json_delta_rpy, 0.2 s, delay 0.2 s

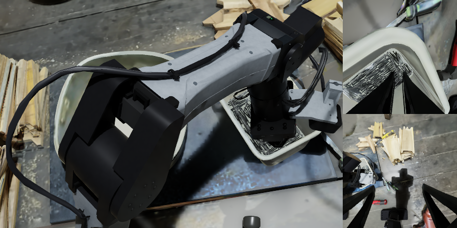R 272 -268 316, 48 2 -88, 2 -100 -1, 98. L 270 -51 50, -18 -16 -97, -98 4 18, 18. Camera 0 0 719, 42 19 -89, 7 -98 -17

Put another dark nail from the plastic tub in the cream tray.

{"left": {"position": {"x": 6.9, "y": 4.2, "z": -3.2}, "rotation": {"roll": 1.6, "pitch": -3.0, "yaw": 1.5}}}
